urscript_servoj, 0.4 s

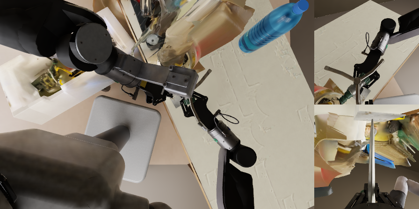R joints -58 49 26 -109 -131 24 -55, 277 -236 141, 54 84 -6, -84 54 -1, 12. L joints -90 18 87 -113 -92 52 1, 253 -188 223, -5 -64 -76, -100 8 0, 0. Camera 194 -151 717, 5 -3 -100, 26 -96 4
servoj([-1.0146, 0.8629, 0.4593, -1.9103, -2.2800, 0.4180, -0.9675]) # right
rq_move(213) # right
servoj([-1.5672, 0.3101, 1.5192, -1.9755, -1.6053, 0.9045, 0.0106]) # left
rq_move(255) # left

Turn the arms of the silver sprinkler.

servoj([-1.0211, 0.8653, 0.4583, -1.9048, -2.2840, 0.4096, -0.9643]) # right
rq_move(255) # right
servoj([-1.5983, 0.2794, 1.5461, -1.8232, -1.4904, 0.8822, -0.1604]) # left
